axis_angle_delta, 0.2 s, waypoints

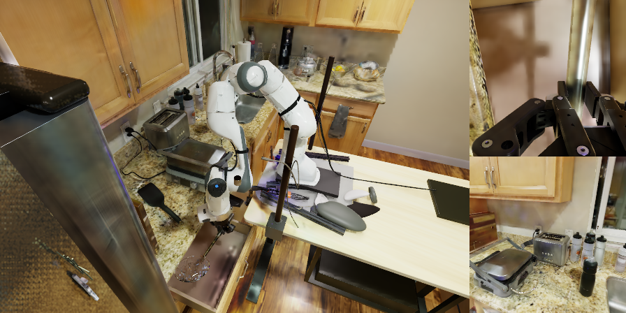R 203 414 18, 4 -13 -99, -99 12 -6, 20. Camera -88 961 964, 29 -71 -64, -92 -38 0

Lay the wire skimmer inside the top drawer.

position: -0.5 1.0 -7.5; rotation: 0.18 0.47 -0.86 2.8; gripper: 0.0
